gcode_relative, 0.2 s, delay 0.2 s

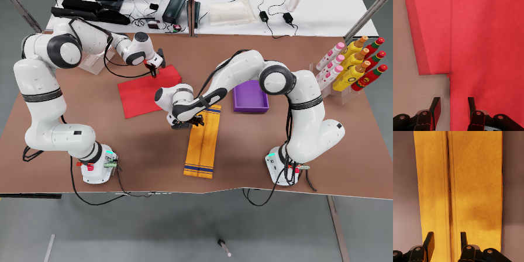R 197 -48 62, -9 -56 -82, 13 81 -57, 37. L 585 269 29, 13 2 -99, -95 -27 -14, 34. Camera -245 -20 1088, 36 -1 -93, 1 -100 1

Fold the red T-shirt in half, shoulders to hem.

T1 G91 G1 X-0.2 Y0.1 Z-0.4 A0.1 B0.1 C0.1 S36.0
T2 G91 G1 X0.0 Y0.0 Z0.0 A0.0 B0.0 C0.0 S34.0
